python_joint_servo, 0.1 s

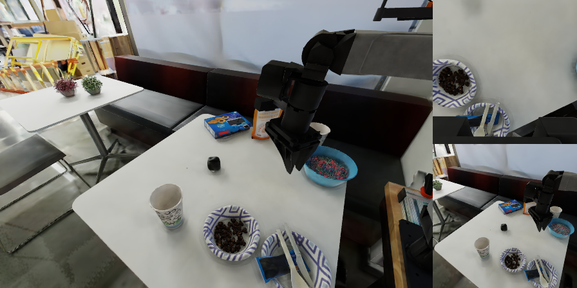R joints 4 106 106 -85 0 38, 321 50 201, 8 0 -100, -55 -83 -5, 25. Camera 302 403 509, 45 -66 -60, -84 -55 -3
arm.servo_j([0.072, 1.855, 1.857, -1.491, 0.002, 0.659])
arm.gripper.move(0.025)

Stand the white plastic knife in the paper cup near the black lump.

arm.servo_j([0.060, 1.972, 1.785, -1.509, -0.139, 0.863])
arm.gripper.move(0.026)
